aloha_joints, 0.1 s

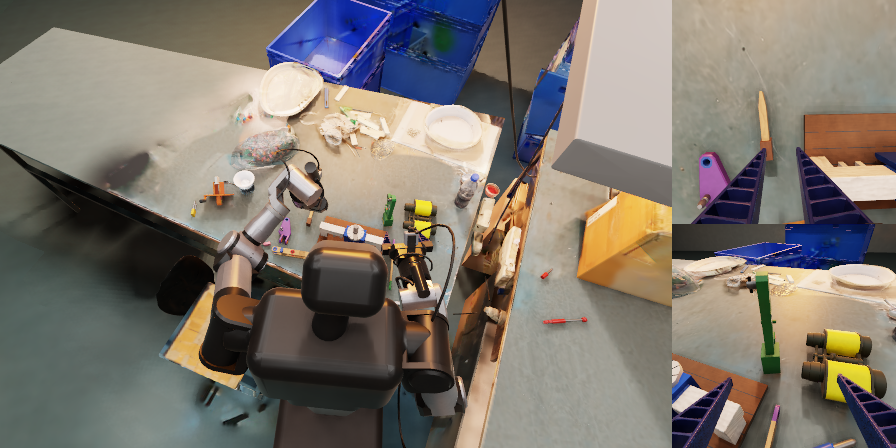R joints 11 -19 6 -135 -9 41 -82, 433 -218 110, 94 14 -30, 16 -99 2, 103. L joints -63 26 -25 -79 40 97 61, 515 98 84, 32 -10 -94, -19 -98 4, 31. Camera -172 -22 1221, 49 3 -87, 8 -100 1
[-1.098, 0.457, -0.434, -1.371, 0.696, 1.698, 1.071, 0.30, 0.197, -0.339, 0.104, -2.361, -0.160, 0.718, -1.426, 1.00]

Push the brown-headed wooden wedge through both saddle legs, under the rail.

[-1.160, 0.441, -0.445, -1.243, 0.705, 1.699, 1.092, 0.29, 0.197, -0.339, 0.104, -2.361, -0.160, 0.718, -1.426, 1.00]
